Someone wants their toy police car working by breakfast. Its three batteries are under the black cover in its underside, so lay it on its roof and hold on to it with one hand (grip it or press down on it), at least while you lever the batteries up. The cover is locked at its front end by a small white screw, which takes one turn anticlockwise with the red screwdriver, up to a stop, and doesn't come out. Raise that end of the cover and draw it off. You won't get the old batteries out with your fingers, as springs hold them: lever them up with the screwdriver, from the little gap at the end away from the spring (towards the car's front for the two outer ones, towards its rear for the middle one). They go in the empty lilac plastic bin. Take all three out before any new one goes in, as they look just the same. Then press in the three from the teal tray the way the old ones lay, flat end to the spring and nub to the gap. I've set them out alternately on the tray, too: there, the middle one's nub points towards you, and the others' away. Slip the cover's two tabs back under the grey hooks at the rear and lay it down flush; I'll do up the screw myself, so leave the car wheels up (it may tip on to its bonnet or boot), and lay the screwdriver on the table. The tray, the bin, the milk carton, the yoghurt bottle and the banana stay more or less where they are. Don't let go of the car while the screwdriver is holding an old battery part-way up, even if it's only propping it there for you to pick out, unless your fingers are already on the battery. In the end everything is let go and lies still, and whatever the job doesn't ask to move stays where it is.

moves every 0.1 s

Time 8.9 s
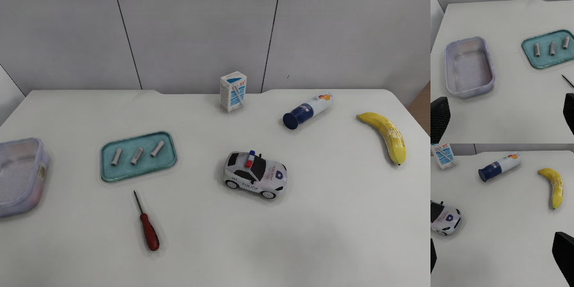C549 R571552282492555583600505507100 L416556277496559580600503503100

L507502508494501493500
L515505516488502487500
L527507526481501479500
L537504534478499475500
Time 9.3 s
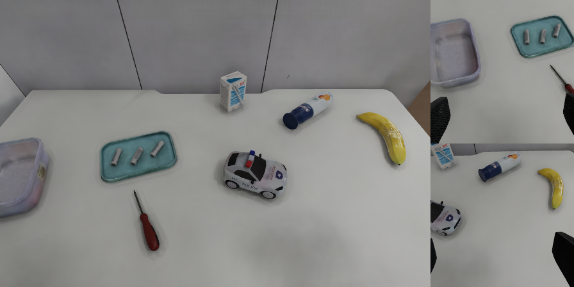C549 R571552282492555583600505507100 L420559282505573569599490503100

L542503536478496475500
L538501530484496481500
L545502532482493481500
L552505536479488483500
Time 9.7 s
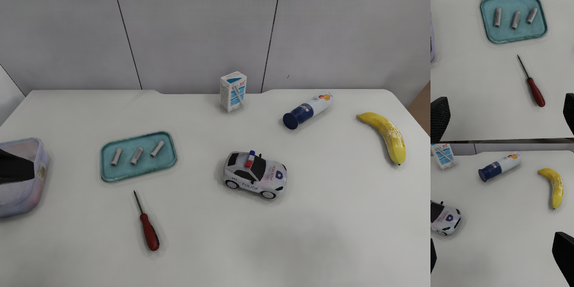C549 R571552282492555583600505507100 L433562292520585549595470513100

L562507540476486483500
L569509538477483484500
L571510536478482486500
L572511533480480489500
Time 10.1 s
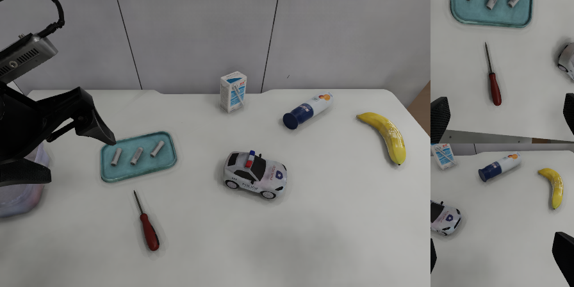C549 R571552282492555583600505507100 L454566304526592528585464538100

L572512532481480491500
L572512530483479492500
L572514529484479492500
L572516527484478492500
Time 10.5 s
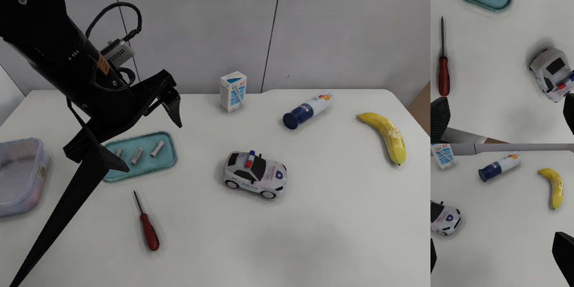C549 R571552282492555583600505507100 L477572314527595516571469563100

L572516526484478492500
L571518524484478493500
L570519522484478494500
L567523519484477495500
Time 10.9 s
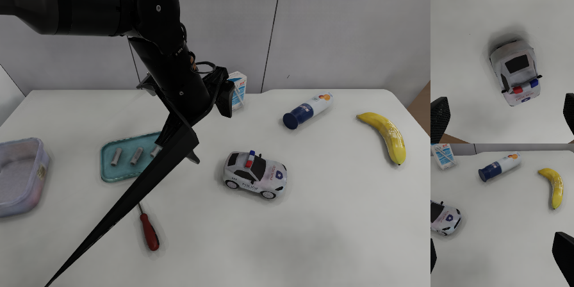C549 R571552282492555583600505507100 L500579325532594509551475582100

L564524516483477495500
L546528509486483498500
L531531502489489500500
L515521497493495501500
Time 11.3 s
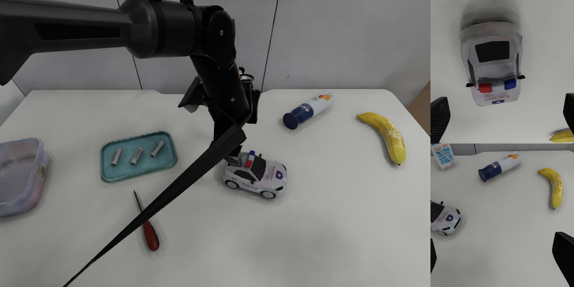C549 R571552282492555583600505507100 L514589329532595503534485593100

L507510496496498501500
L504501496
L504497497
L503498496
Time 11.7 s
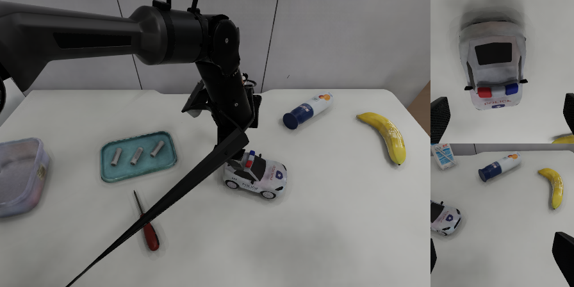C549 R571552282492555583600505507100 L515590329532595502533487594100

L503498496
L502500496
L502500498
hold
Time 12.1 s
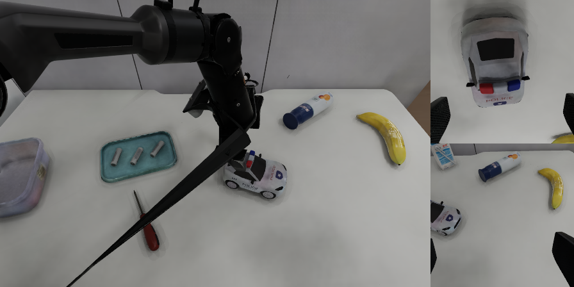C549 R571552282492555583600505507100 L516590328532595501533488594100

hold
hold
hold
L499510499496499504500
L499521499492499509500
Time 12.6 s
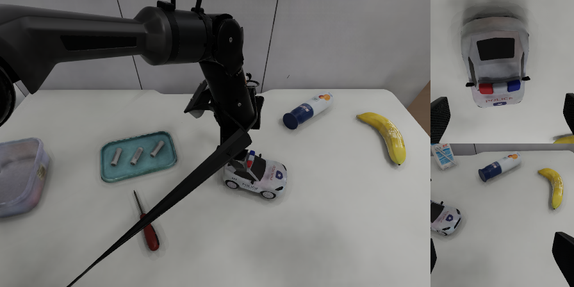C549 R571552282492555583600505507100 L516591328530595499533490594100

L500528498492499509500
L499529497494500508500
L501526498498500504500
L503523499
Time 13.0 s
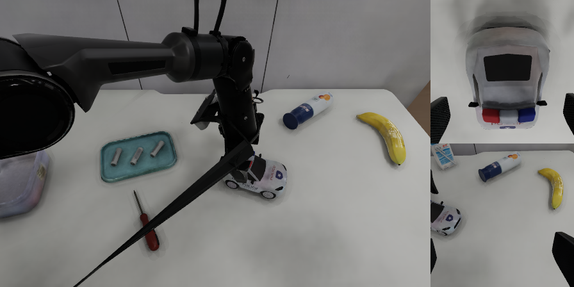C549 R571552282492555583600505507100 L517600326523597492532500595100

L505523501
L505525501
L505527500
L504527500
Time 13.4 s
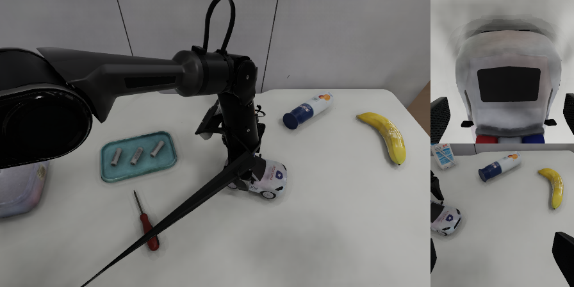C549 R571552282492555583600505507100 L518608326523597492532500595100

L503518500
L501510501
L500504501
L499503501
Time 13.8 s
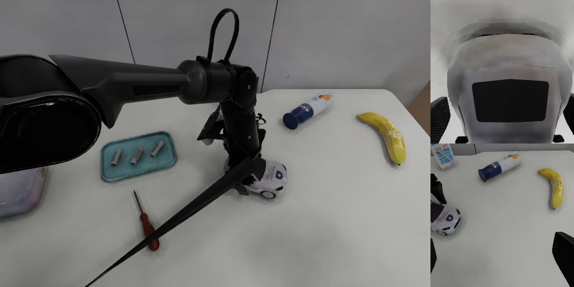C549 R571552282492555583600505507100 L519610326523597492532500595100

L499503501
L499503501
hold
hold
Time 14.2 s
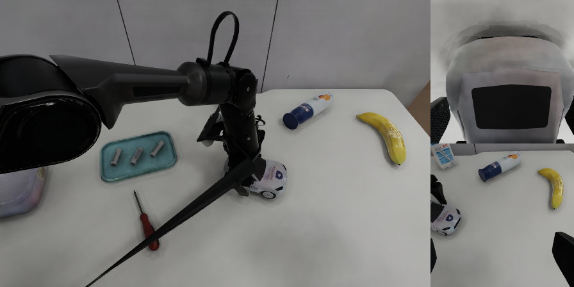C549 R571552282492555583600505507100 L519611326523597492532500595100

hold
hold
hold
hold
L500499501500500500460
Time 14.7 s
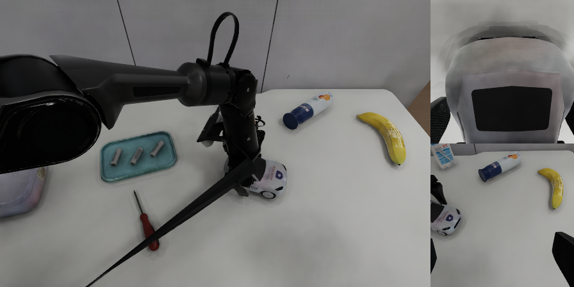C549 R571552282492555583600505507100 L519612326523597492532500595093

L500499501500500500460
L500499501500500500460
L500499500500500500460
L500499500500500500460
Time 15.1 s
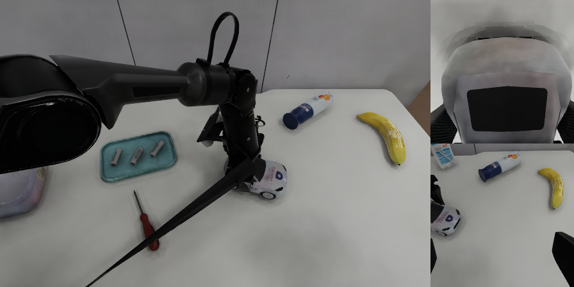C549 R571552282492555583600505507100 L519612326523597493532500595079

L500499500500500500460
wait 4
R491500505499499508500 L499486501501501499490
R483501510497498516500 L498472501501502498490
R471501517495497526500 L489456503506509490490
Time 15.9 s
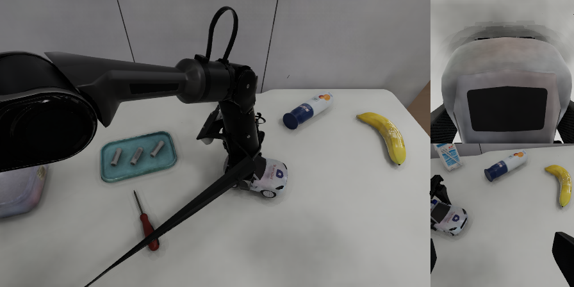C549 R568552283485555582599514508100 L518608326524597493534499594079

R462500522494496533500 L480444504510515482490
R456498524493497537500 L473438505515518476490
R452497524492497539500 L471436510518518472490
R451496523491499539500 L471438509521516472490
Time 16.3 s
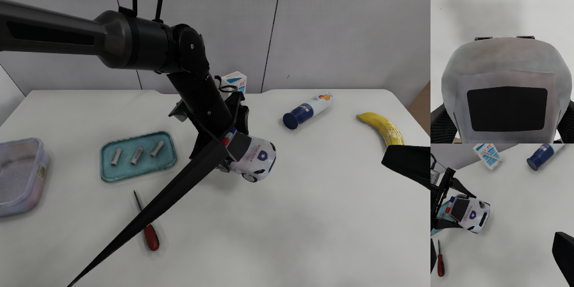C549 R554552290460551576585553509100 L508590326545589498549477584079

R449495522491499539500 L472440506522514473490
R449494521490500539500 L473443503523511474490
R449493519490500540500 L473445502524510475490
R449492517489501540500 L473445501526508476490
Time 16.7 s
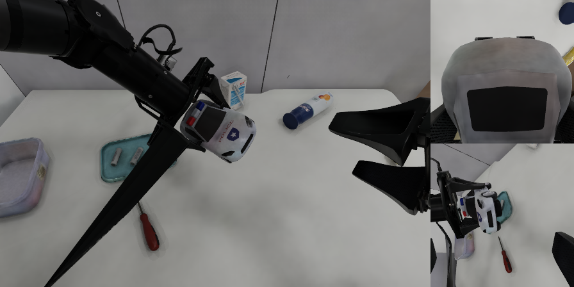C549 R537552296439539569554584501100 L498573326568573509550445567079

R451491516489501540500 L473445500527506476490
R454490514489501539500 L473446499528504477490
R462489514491502534500 L473446498528503477490
R472490509493499526500 L484461498519502484490
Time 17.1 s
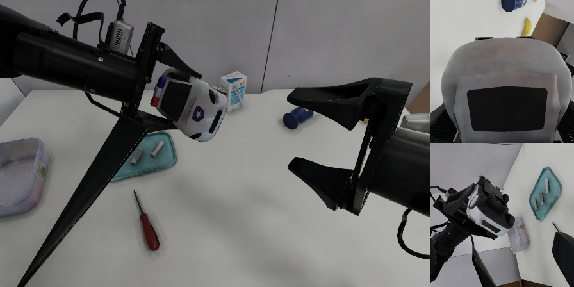C549 R522550300428521566516598487100 L488558326583551524537418545079

R470490505493496527500 L488466496516502485490
R465491503491494529500 L489468494515502485490
R465491505489494532500 L492475494511502489490
R466489505490494532500 L497482497507502492490
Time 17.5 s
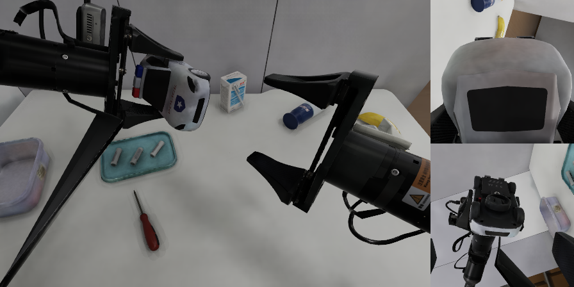C549 R512548302422505562486596475100 L484551325588538529528410532079

R467490510494495522500 L501488498503501495490
R468492515498497512500 L502491498501501496490
R478493512501499504500 L502492498500501497490
R488494506502499502500 L502492498500501497490
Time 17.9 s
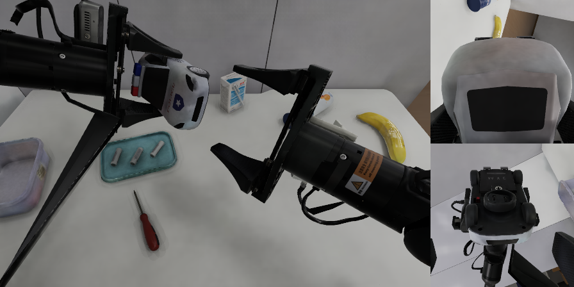C549 R503547306420498560475592469100 L484550325589536529527409531079

R496496502 L502492498501501497490
R498498501 L501494499
R498498501 L501496500
R498497501
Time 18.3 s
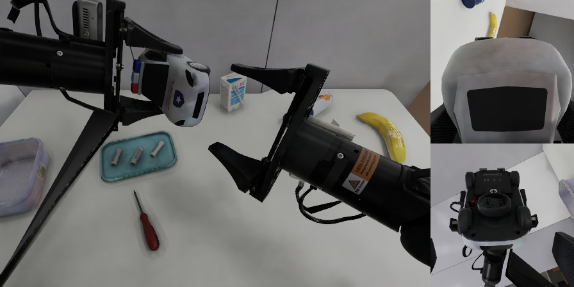C549 R503547306420498560475592470100 L485548324590534529525408530079

R499497501
R499498501
hold
hold
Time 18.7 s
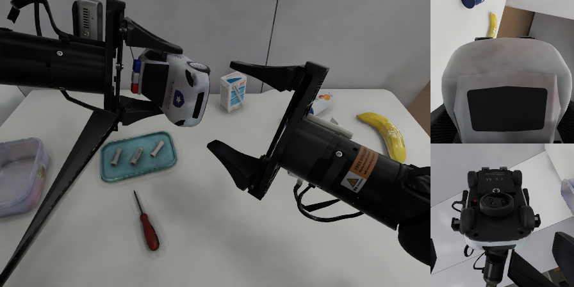C549 R502547307420497560474592470100 L485548324590534529525408530079

hold
hold
R492501504
R484501509501501500500
R480500512
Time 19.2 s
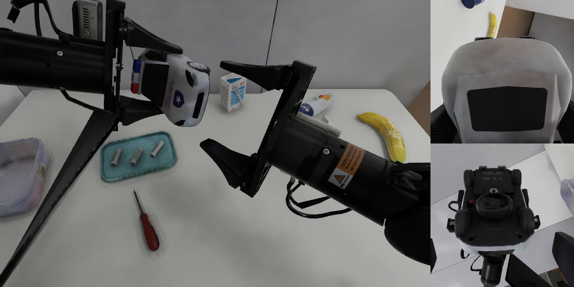C549 R499547308420497559475592471100 L485548324590534529525408530079

R481500513
R484499512
R485499511
R486499511
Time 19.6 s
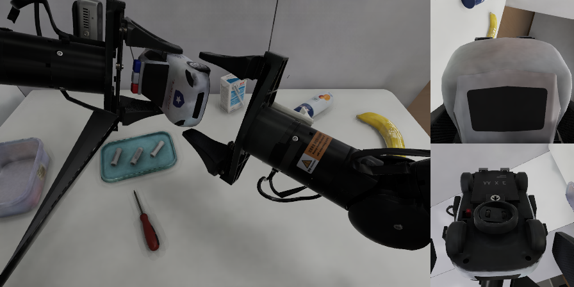C549 R493547312420496560474592472100 L485548324590534529525408530079

R487500511
R491501507
R496502503
R500504501
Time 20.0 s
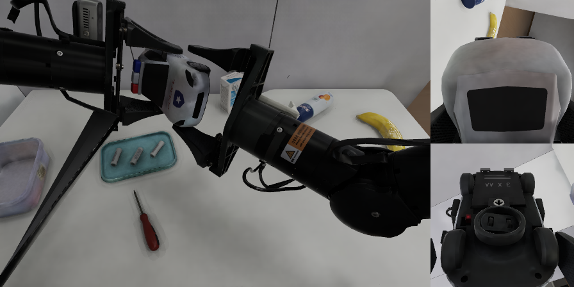C549 R490546314420495560473592472100 L485548324590534529525408530079

R500504501
R500504500
R500503500
R500503500
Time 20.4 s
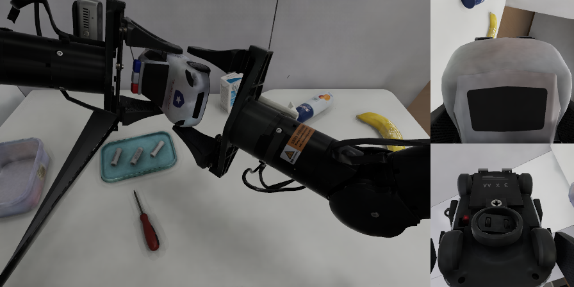C549 R490547314420496560474592472100 L485548324590534529525408530079

hold
hold
hold
hold
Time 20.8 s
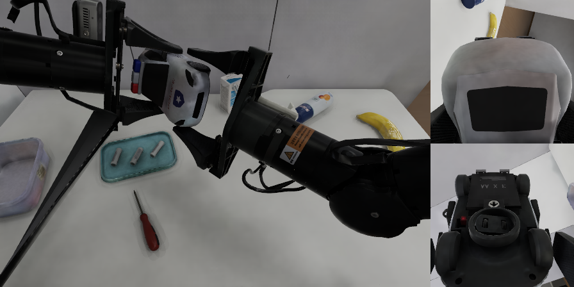C549 R490547314420496560474592471100 L485548324590534529525408530079

R500500500500501500460
R501500500500501500460
R501500500500500500460
R501500500500500500460
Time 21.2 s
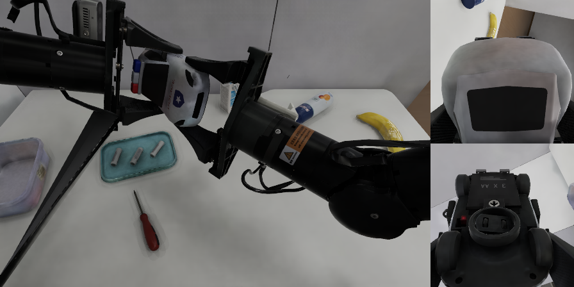C549 R490547314421496561474592472080 L485548324590534529525408530079

R501500500500500500460
R500500500500500500460
hold
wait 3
L500500500499500500522
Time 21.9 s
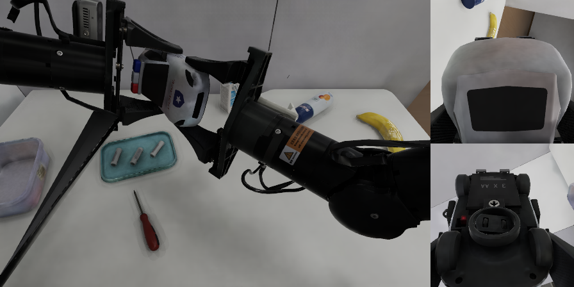C549 R490547314421496561474592472080 L485548324590534529525408530080

L500500500499500500522
L500500500499499500518
R500496500 L499504499
R500496500 L499505499
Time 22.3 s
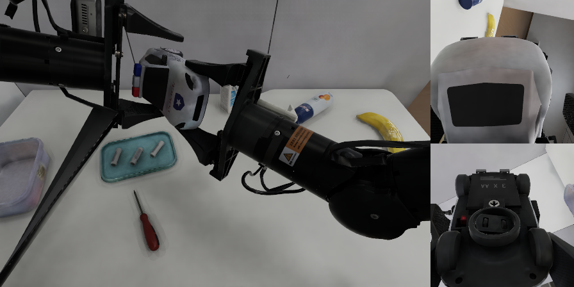C549 R490548314420498561475592471080 L485547325590533529524408530099

R500496500 L499504499
R501496501 L499504499
R501496501 L486499495
R500496500 L472495491
R500497500 L454488485
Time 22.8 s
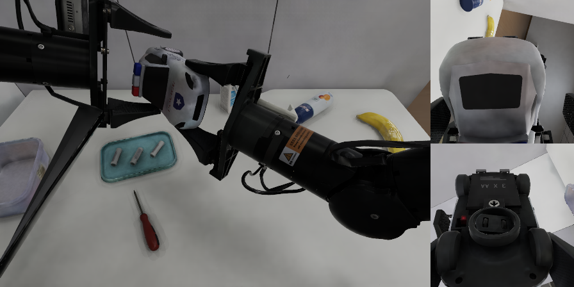C549 R490548314420498561475592471080 L479545324589533531523408530100

R500498500 L444484479500502502500
R500498500 L461497476506510511500
L482511475512517520500
R500505499506499494490 L496520478516523526500
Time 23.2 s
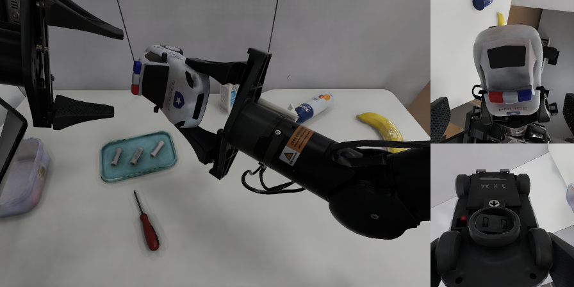C549 R490547314421497561475593472080 L467544317588541525536409521100

R500510498512498487490 L498522480519525528500
R500519496519497479490 L499523480520527528500
R500524495524496473490 L498525480519529528500
R501528495527495470490 L497525481519530527492
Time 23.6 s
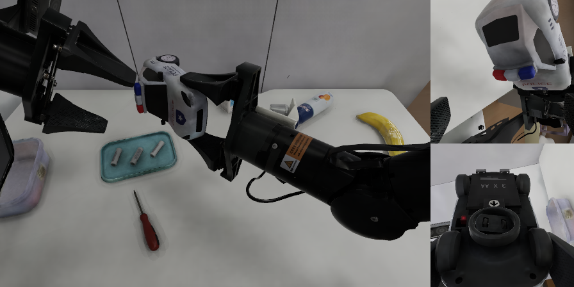C549 R490553313418502558496599491080 L468550310577562511563424488098

R502529495528495468490 L496526482518530526492
R502531496529494467490 L495527483517530526487
R502533496529494467490 L495528485517530525491
R503534496529493467490 L494527487517531525487
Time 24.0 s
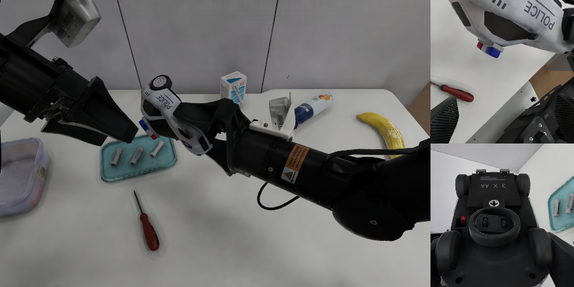C549 R491561312417512554529593524080 L467557303560580500570447452083

R504533496528492467490 L494527489517531524491
R505533497528491467490 L494526492518532524487
R505533497528491468490 L494526493518532523491
R506534497528490468490 L494525494517532522488
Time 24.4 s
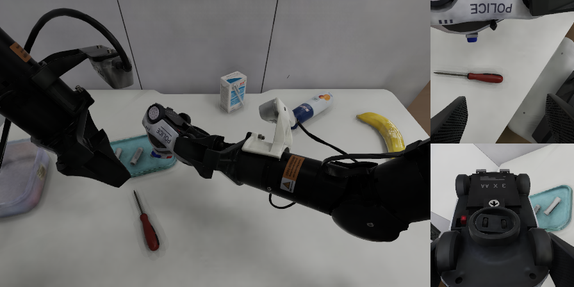C549 R492571311417524551552566554080 L466565297537593497557475421067

R506534497528489468490 L494525494517532522491
R507534498528489468490 L494526493516533522487
R507533498527488468490 L493527493515533522491
R508533499527488468490 L494527494514534522489
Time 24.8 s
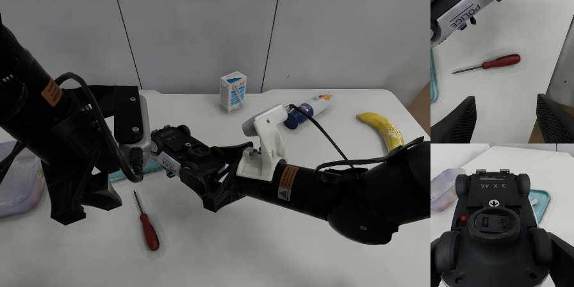C549 R494580310420535549558526577080 L465571293515599503526499404051

R509534500526488468490 L495526494514535522492
R509532500525488470490 L496526495514535522495
R509530500523488472490 L497525495514535521500
R507530500516492479490 L499525497513535521500
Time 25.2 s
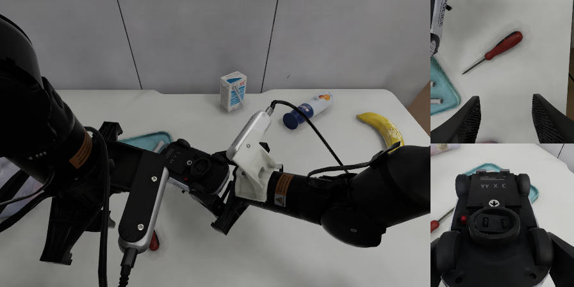C549 R496589310425545549548485586080 L464578289496599515486514402045

R505531500509495486490 L501525498513535522500
R503528500503498493490 L504526500513535523500
R501522500 L506527501513535523500
R501515500 L509528503512534524500
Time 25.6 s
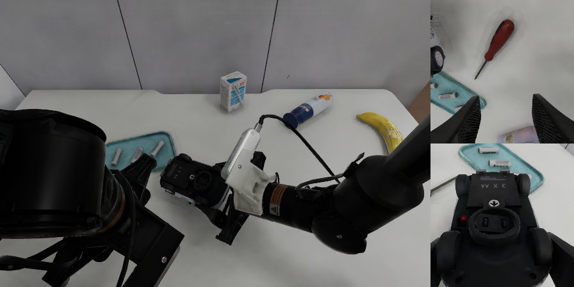C549 R497598310428549549543477587080 L465586287481593531447517417045

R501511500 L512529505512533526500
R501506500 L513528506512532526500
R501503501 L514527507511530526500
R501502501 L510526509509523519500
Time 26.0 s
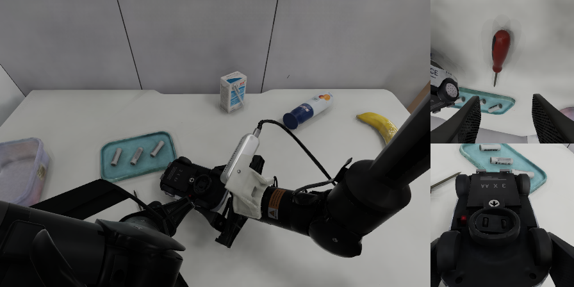C549 R497600310427548549543476587080 L469596288471582549420506441045

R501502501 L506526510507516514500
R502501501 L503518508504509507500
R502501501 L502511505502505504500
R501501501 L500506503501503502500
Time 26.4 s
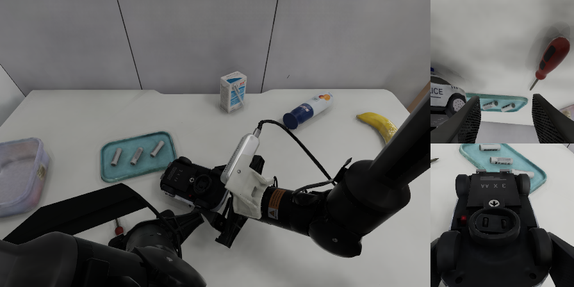C549 R497600310427548549543476587080 L470600290469578555414502448045

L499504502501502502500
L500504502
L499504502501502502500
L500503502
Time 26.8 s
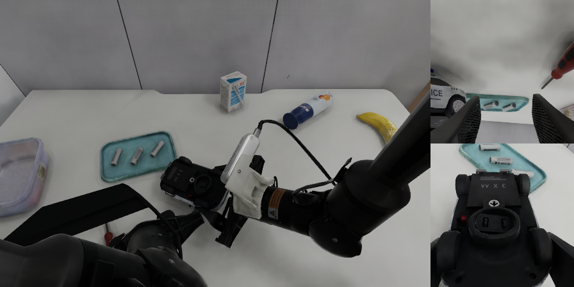C549 R497600310427548549543476587080 L470601290469577555414501449045

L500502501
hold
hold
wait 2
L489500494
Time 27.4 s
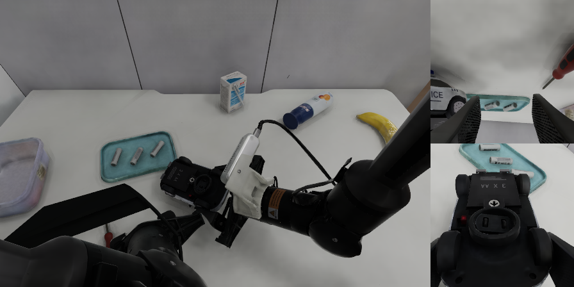C549 R497600310427548549543476587080 L470601290469577556413501450045

L478500488500501500500
L469499483
L467497482500501499500
L470497483
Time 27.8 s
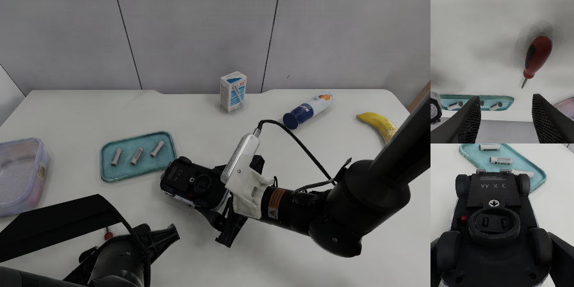C549 R497600310427548549543476587080 L460601285469576557412500452045

L471498483499500498500
L482498488
L491499493
L499499497
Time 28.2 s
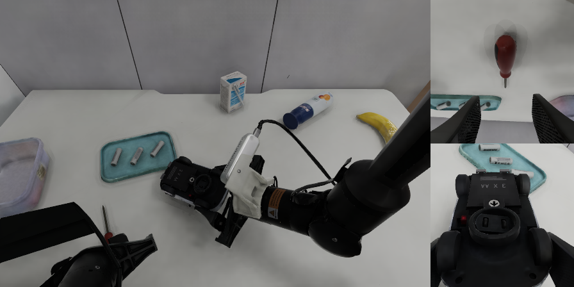C549 R497600310427548549543476587080 L454601282470576557412500453045

L500499498
L500499498
L500499498
hold
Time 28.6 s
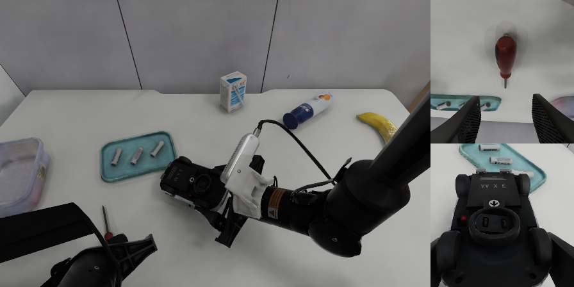C549 R497600310427548549543476587080 L454601281470577557412501453045

hold
hold
hold
hold
L499510502
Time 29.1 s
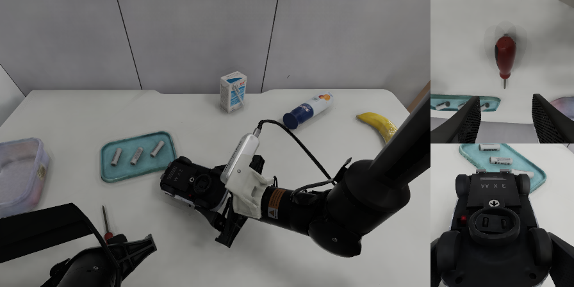C549 R497600310427548549543476587080 L454601281470577556412501452045

L499521503501501500500
L498527504
L499528505
L499523506
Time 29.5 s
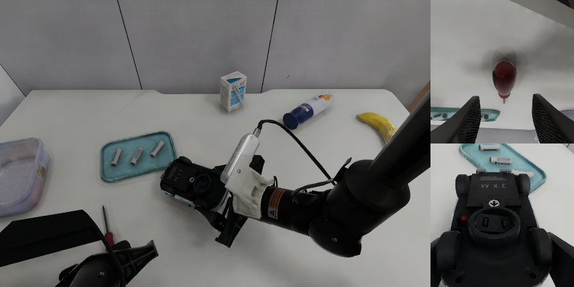C549 R497600310427548549543476587080 L454609282471577556412502452045

L499519505
L498516505
L498515505
L498510504
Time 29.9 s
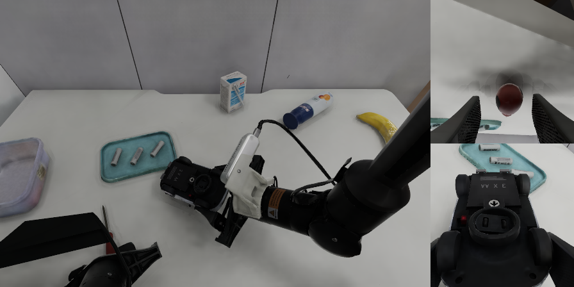C549 R497600310427548549543476587080 L454613282471577556412503452045

L499506503
L498503502
L498502502
L498502502
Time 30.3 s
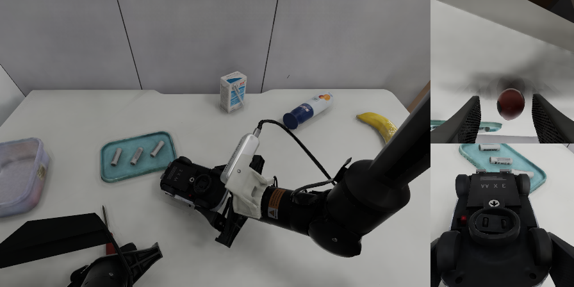C549 R497600310427548549543476587080 L454614283472577557412503452045

L498502502
L498501502
hold
hold
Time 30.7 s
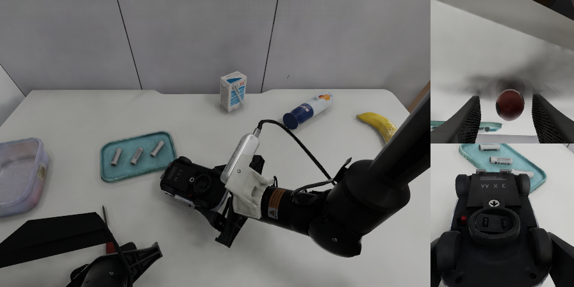C549 R497600310427548549543476587080 L454614283471577557412502453045

hold
hold
L500500500500500500460
L500500500500500500460
